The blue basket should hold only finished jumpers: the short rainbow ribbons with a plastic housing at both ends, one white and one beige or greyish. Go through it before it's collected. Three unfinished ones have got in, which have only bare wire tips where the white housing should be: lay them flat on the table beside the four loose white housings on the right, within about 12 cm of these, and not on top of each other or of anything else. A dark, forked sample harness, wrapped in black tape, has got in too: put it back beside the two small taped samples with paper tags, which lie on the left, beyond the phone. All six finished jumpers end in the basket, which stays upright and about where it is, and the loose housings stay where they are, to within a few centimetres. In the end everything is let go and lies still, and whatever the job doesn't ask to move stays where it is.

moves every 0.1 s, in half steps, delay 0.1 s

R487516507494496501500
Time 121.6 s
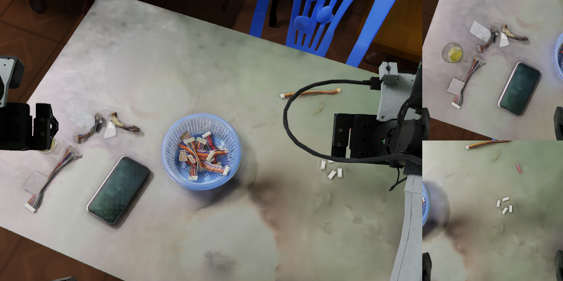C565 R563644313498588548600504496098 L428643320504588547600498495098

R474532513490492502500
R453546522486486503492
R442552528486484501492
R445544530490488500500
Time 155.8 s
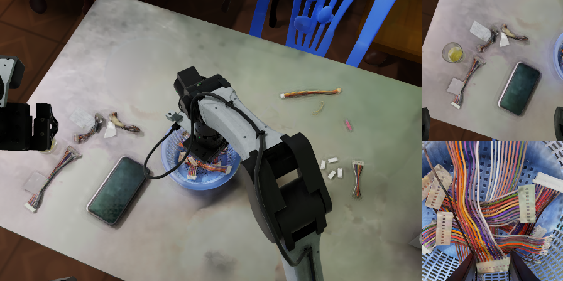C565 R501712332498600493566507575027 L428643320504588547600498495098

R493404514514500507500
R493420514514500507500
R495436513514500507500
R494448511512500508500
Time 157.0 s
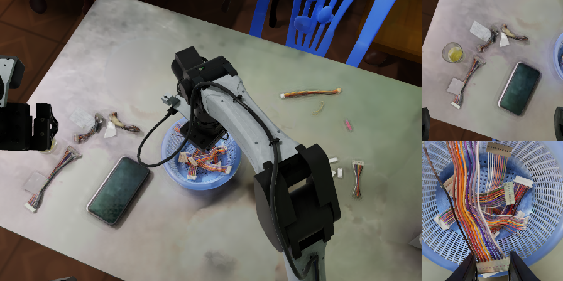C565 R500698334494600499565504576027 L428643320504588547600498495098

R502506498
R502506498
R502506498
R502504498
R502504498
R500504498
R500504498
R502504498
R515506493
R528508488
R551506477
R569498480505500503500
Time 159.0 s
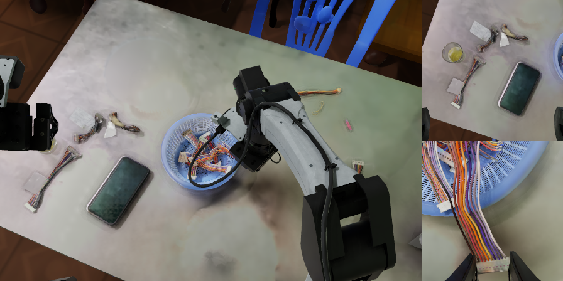C565 R526701323494600498567506574027 L428643320504588547600498495098

R552502483503494505500
R549502482503492505500
R555506481503492505500
R572508471501494506500
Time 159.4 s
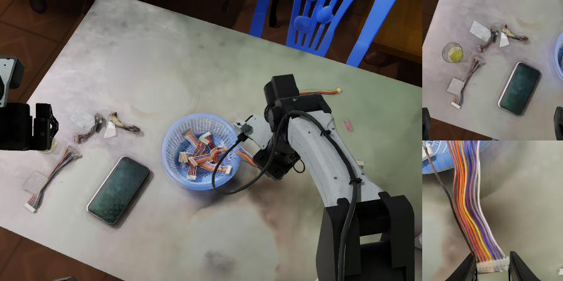C565 R536701319492600499567506574027 L428643320504588547600498495098

R549504482503494505500
R547504482503492505500
R555508481503492505500
R572510473503494505500
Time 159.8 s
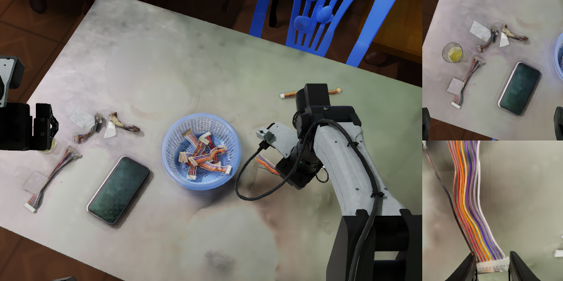C565 R547702315490600499568507573027 L428643320504588547600498495098

R549506482503494505500
R547506482503492505500
R555508479503492505500
R570512472503492505500
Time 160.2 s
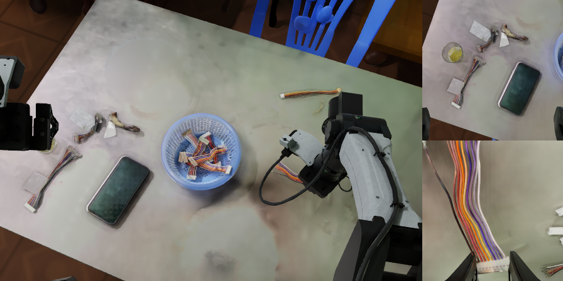C565 R557703312489599499568508573027 L428643320504588547600498495098

R570524474503492505500
R565536477503490505500
R541532481503490505500
R523544485499490504500
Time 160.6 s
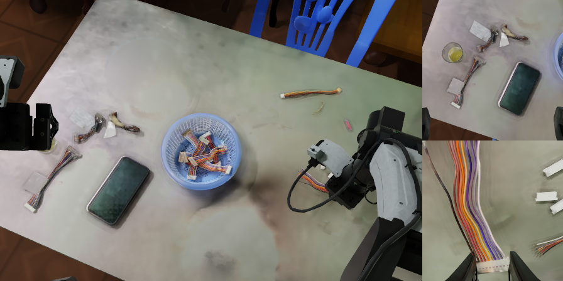C565 R570705307488599501569508572027 L428643320504588547600498495098

R511554492499490504500
R508560490497494507500
R505554487493496507500
R502546489495496507500
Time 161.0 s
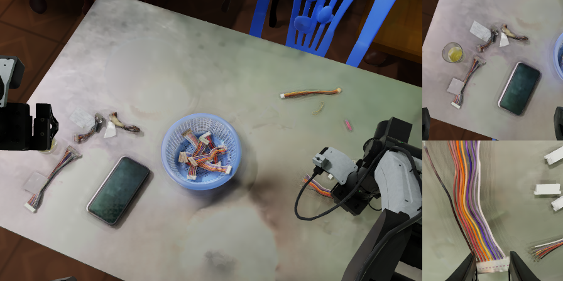C565 R573712307488599502567506574027 L428643320504588547600498495098

R500540492497496507500
R498536490495498507500
R496534491495498505500
R496534493497500505500
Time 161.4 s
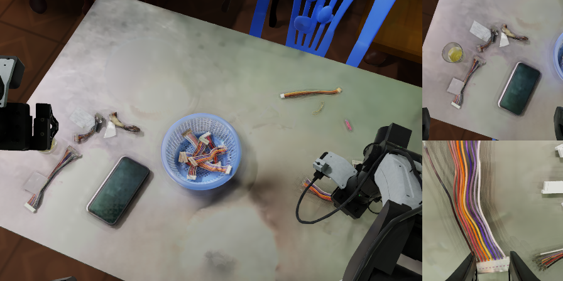C565 R574716306488599502566507575027 L428643320504588547600498495098

R496530493497500505500
R496530493495500505500
R496530493495500505500
R496526493495500505500
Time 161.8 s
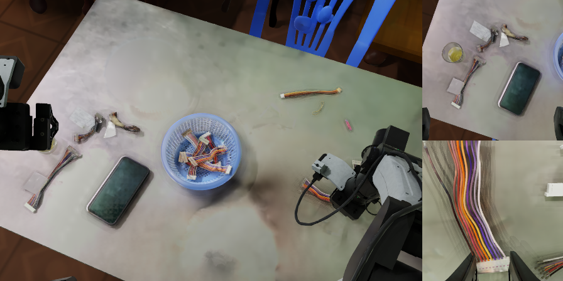C565 R574718306488599502566506575027 L428643320504588547600498495098

R496522491495500505500
R496518493497500505500
R496518493497500505500
R496518493497500505500
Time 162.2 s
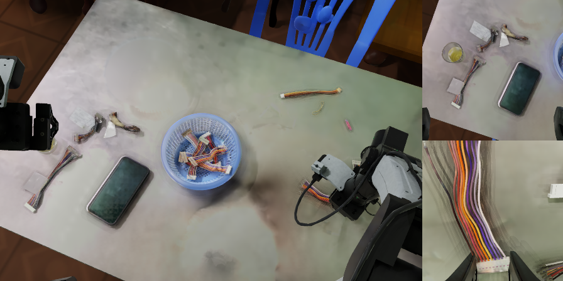C565 R574719306488599502566507575027 L428643320504588547600498495098

R496518493497500505500
R497514495497498505515
R497508496499498504515
R498504498498498502509
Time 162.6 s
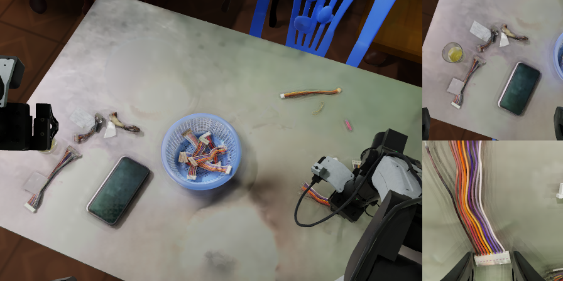C565 R574720305486599501566509575036 L428643320504588547600498495098

hold
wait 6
R502468512505504497500
R507434523511506496500
R496400529513520495500
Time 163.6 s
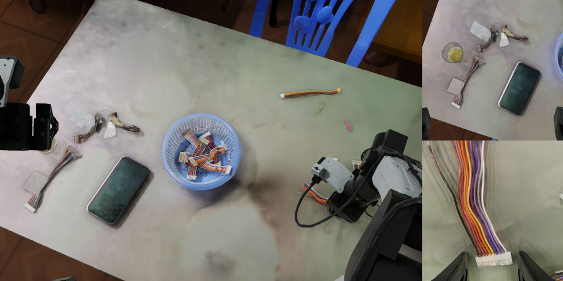C565 R573720305485599499565510575041 L428643320504588547600498495098

R490372539517536492500
R466388544516548491500
R444418546513556491500
R455450530507546494500
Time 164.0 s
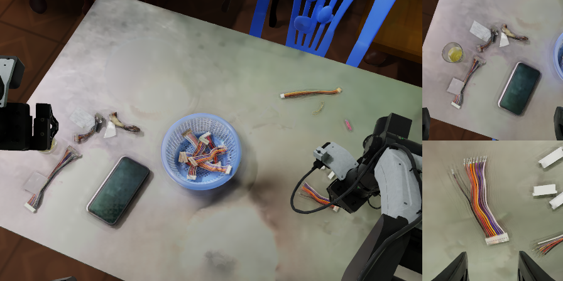C565 R569707308486599504574508566041 L428643320504588547600498495098

R456464525503550493500
R449468529502552491500
R453468530505544493500
R451470530503550493500
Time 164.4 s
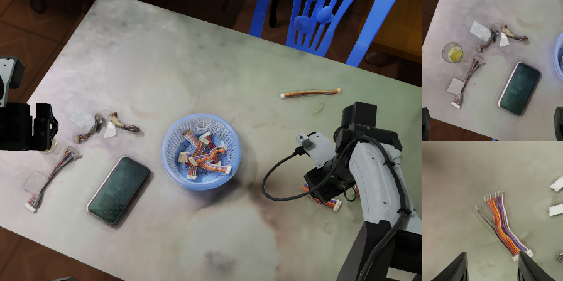C565 R558705311488599503585509551041 L428643320504588547600498495098

R443472532500554492500
R451476530500546492500
R449478529500550492500
R445474532500554492500
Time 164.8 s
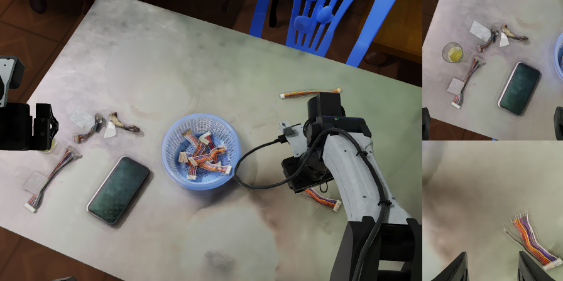C565 R548704314489599502593509535041 L428643320504588547600498495098

R453472530503546493500
R450472533503550493500
R441472532500554492500
R449474531503546493500
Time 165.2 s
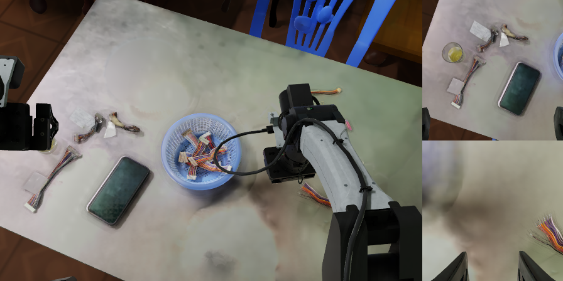C565 R538703317492600500598508515041 L428643320504588547600498495098

R447474531503550493500
R441472532503552493500
R448474533505544495500
R443474532505548495500
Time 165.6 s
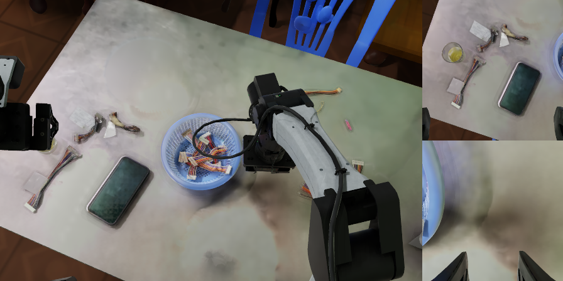C565 R527702321493600498600507496041 L428643320504588547600498495098

R439472533501552496500
R445474530503544495500
R441476530504546497500
R433472530502550498500
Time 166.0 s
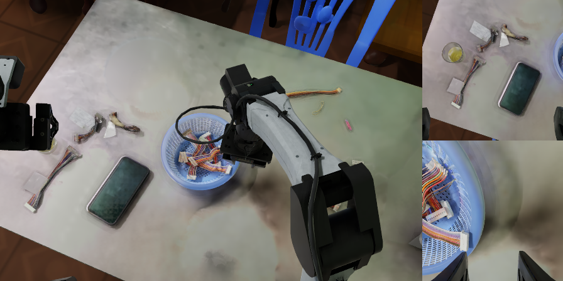C565 R518701324495600496597504476041 L428643320504588547600498495098

R440474528504542499500
R436474527504544499500
R430472526502550500500
R440474526504542501500
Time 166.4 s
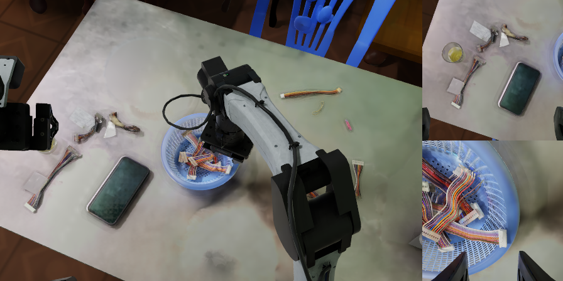C565 R508700328495600494591502458041 L428643320504588547600498495098

R435478523502546502500
R433476524500548502500
R442478524502540502500
R449492512502542500500
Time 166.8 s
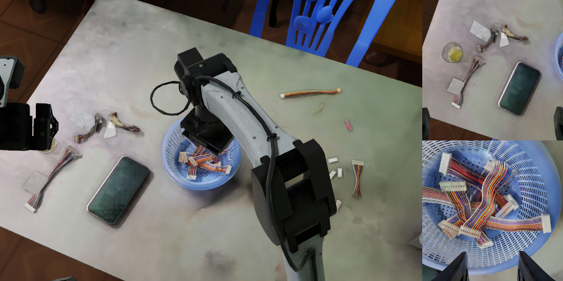C565 R498699331493600494581502441041 L428643320504588547600498495098

R459502508500544500500
R469500506502536500500
R478506502504530499500
R486506501506526499500
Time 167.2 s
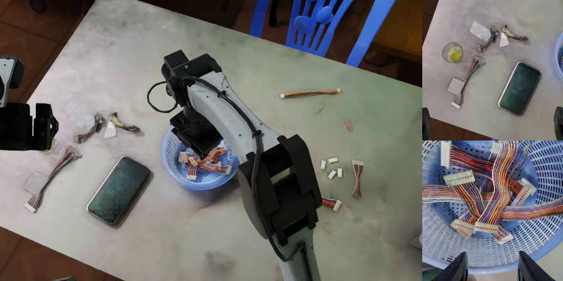C565 R492702331493599491570499429041 L428643320504588547600498495098

R493512495504522497500
R498510490502520498500
R496504493504516497500
R497500495504514497500
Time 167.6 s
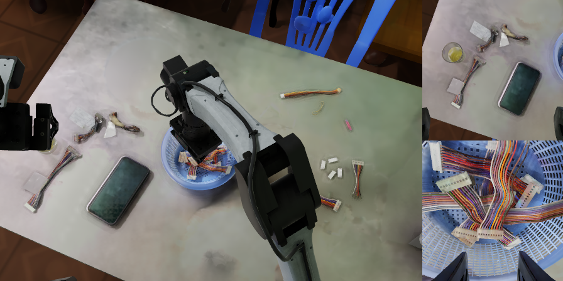C565 R492706331492599492563498422041 L428643320504588547600498495098

R497498496505512497500
R498500498506510499500
R498500498505510497500
R498492498506508499500
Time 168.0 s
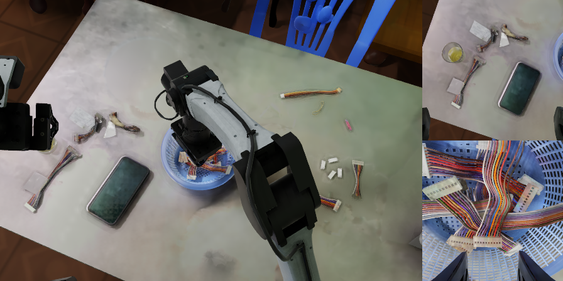C565 R492709330493599491559497419041 L428643320504588547600498495098

R496488501506506499500
R498486500506504499500
R496484501506504499500
R496484501506502499500
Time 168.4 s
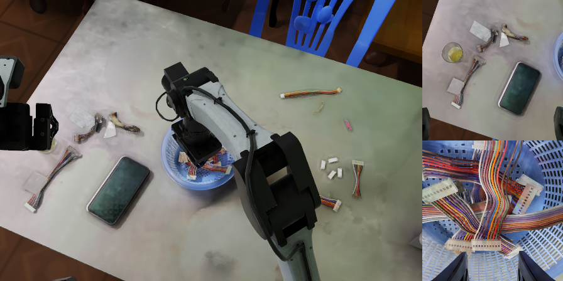C565 R492710330493599491558497418041 L428643320504588547600498495098

R496484503506502499500
R498484502506502499500
R499484504506502499500
R501486504506502499500
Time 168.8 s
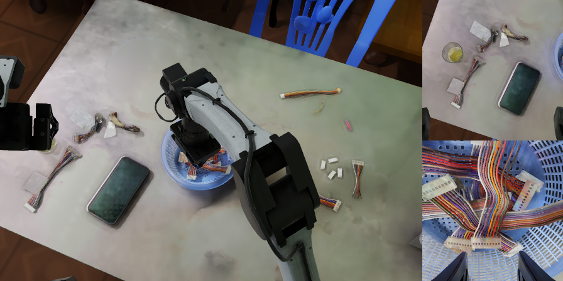C565 R491710329493599491557497418041 L428643320504588547600498495098

R501486506506500499500
R501486504
R501490504
R500494502
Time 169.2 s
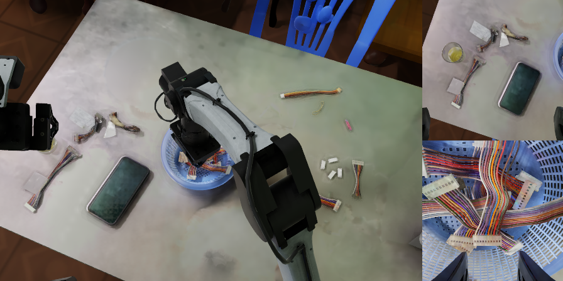C565 R491709330494600493557498418041 L428643320504588547600498495098

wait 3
R500506498
R499514496
R498524492
R500528490
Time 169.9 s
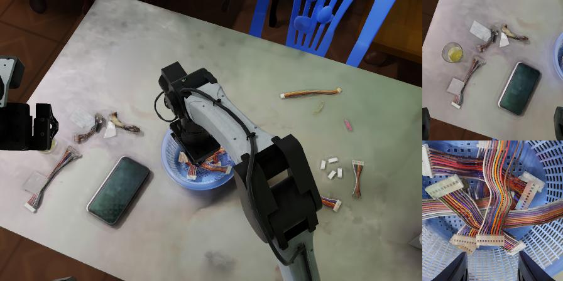C565 R491709330493600494557499418041 L428643320504588547600498495098

R500528490
R501520494
R501520496
R499524496
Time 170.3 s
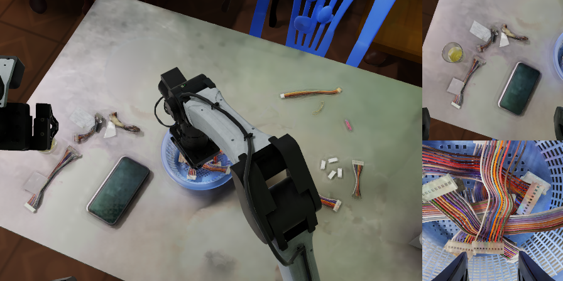C565 R491712330493600495557500418041 L428643320504588547600498495098

R499526496
R501528494
R501528494
R503528493495502497500
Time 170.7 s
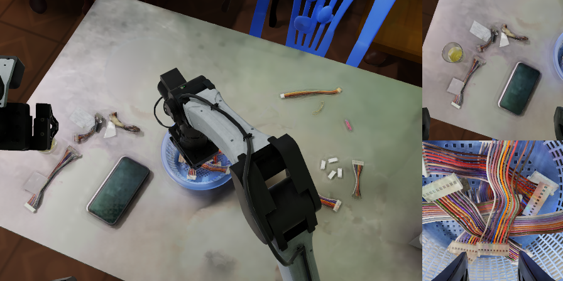C565 R490712330492600496557501418041 L428643320504588547600498495098

R503526493495502497500
R505526493493502497500
R505524493493500497500
R505524493493500497500
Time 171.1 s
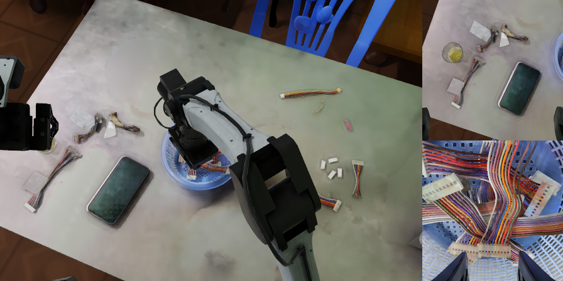C565 R490713330492600496557501418041 L428643320504588547600498495098

R505522493493500497500
R503520493495500497500
R503518495
R504514497
R502508498
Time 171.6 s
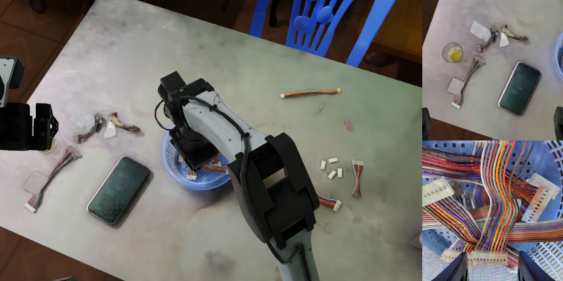C565 R490715329493600495557499418041 L428643320504588547600498495098

R500502500
hold
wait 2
R500500500500500500494
R500500500500500500494
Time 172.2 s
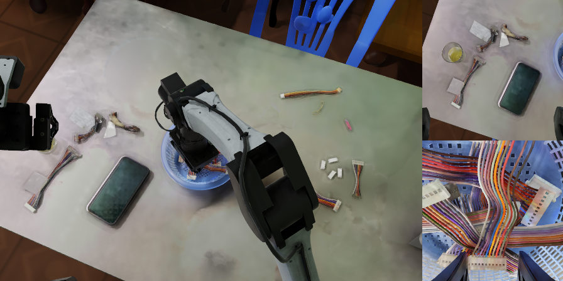C565 R490716329493600494557499418039 L428643320504588547600498495098

R500500500500500500489
R500500500500500500489
R500500500500500500489
R500500500500500500489
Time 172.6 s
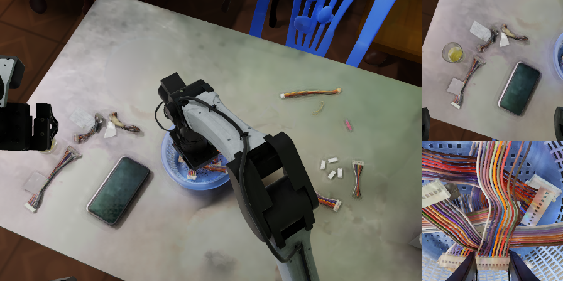C565 R490716329493600494557499418026 L428643320504588547600498495098

R500500500500500500489
R500500500500500500494
R500500500500500500494
R494480509505500503494
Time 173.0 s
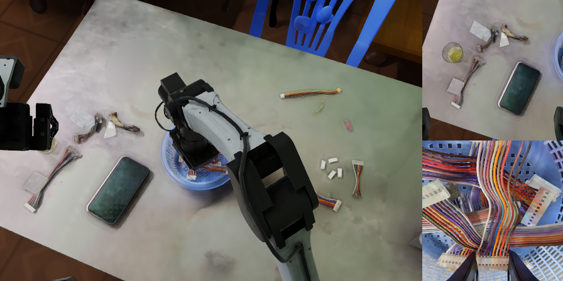C565 R490716329493600494557499418026 L428643320504588547600498495098

R489458517507500507504
R489432517509500506500
R489408518512500508500
R491404514512500508500
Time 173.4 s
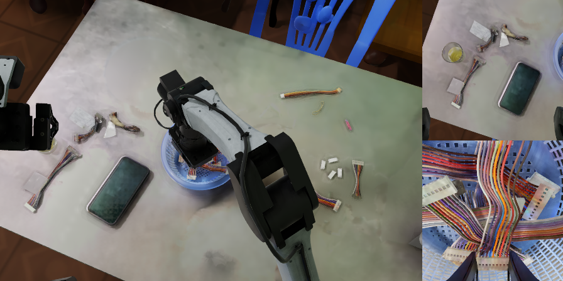C565 R490713330493600494557499418026 L428643320504588547600498495098

R491404514512500508500
R491418514512500508500
R491434514514500509500
R492446512512500508500
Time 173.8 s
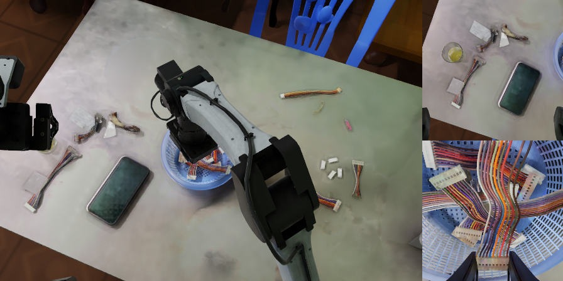C565 R490707330494600494557499418026 L428643320504588547600498495098

R494450509512500508500
R494450509512500508500
R494450509512500508500
R496458509509500506500
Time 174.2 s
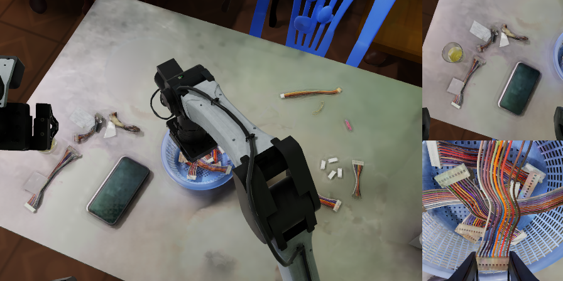C565 R489705331492600496557501418026 L428643320504588547600498495098

R497472505505500505500
R498492500
hold
hold
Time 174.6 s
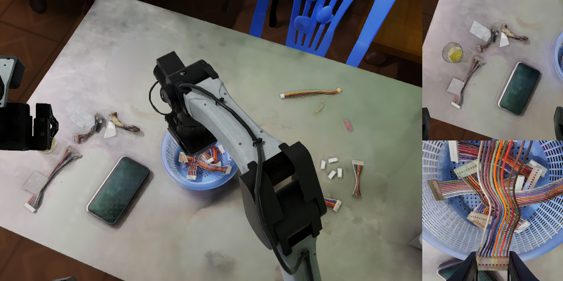C565 R489700332490599500557505418026 L428643320504588547600498495098

hold
R516504499498496498500
R530504498498492498500
R556508497500484498500
R583510495500478498500
R593512493500476498500
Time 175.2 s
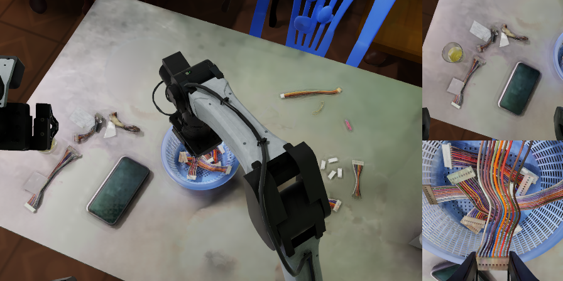C565 R493700331491600498560504420026 L428643320504588547600498495098

R591514498500470498500
R589516494500468498500
R591518496499466496500
R568516494502472498500
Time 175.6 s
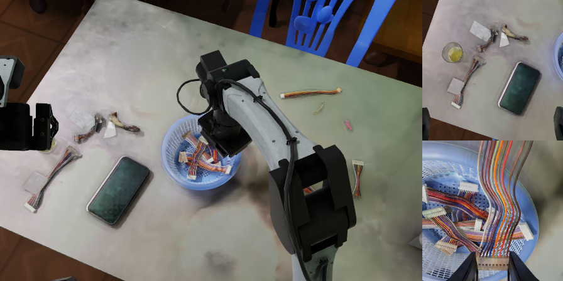C565 R508700331491599496567503426026 L428643320504588547600498495098

R569516496502470498500
R576516495501470496500
R593518495501468496500
R573516495501474496500
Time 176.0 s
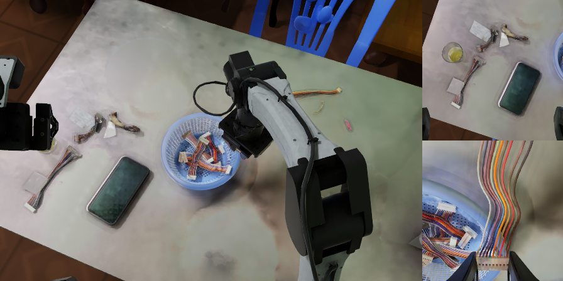C565 R519701330491599495575504434026 L428643320504588547600498495098

R572516494501472496500
R578516494501470494500
R593518493501468494500
R574516493501474494500
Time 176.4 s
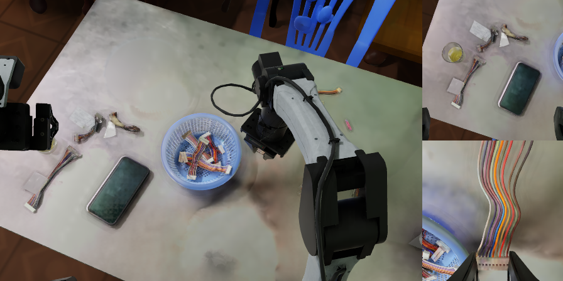C565 R531702330491599494582504442026 L428643320504588547600498495098

R570528492501472496500
R572538492501472496500
R567538490499476496500
R554548487497480495500
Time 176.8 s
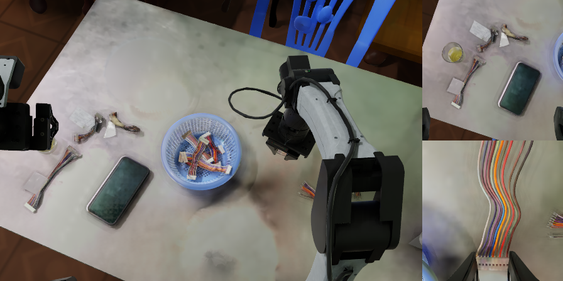C565 R542705330492600495587505451026 L428643320504588547600498495098

R537556490497484496500
R528562486495488497500
R525558485493492497500
R521558482491494496500
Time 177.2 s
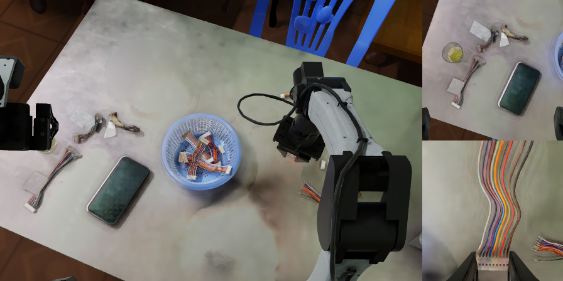C565 R547709331493600498590506456026 L428643320504588547600498495098

R517558482489496496500
R514558481487496498500
R514558481487498498500
R514556481489498498500
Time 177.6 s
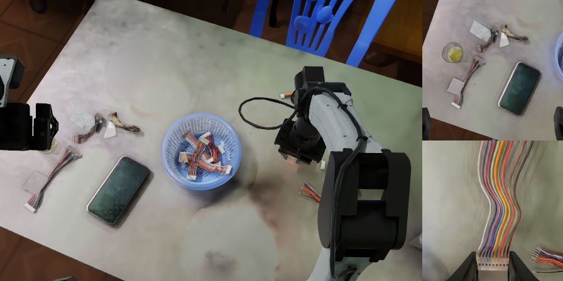C565 R548713331493600499590506457026 L428643320504588547600498495098

R511552482489498498500
R510552480487498498500
R510552480487498498500
R510548480489498498500
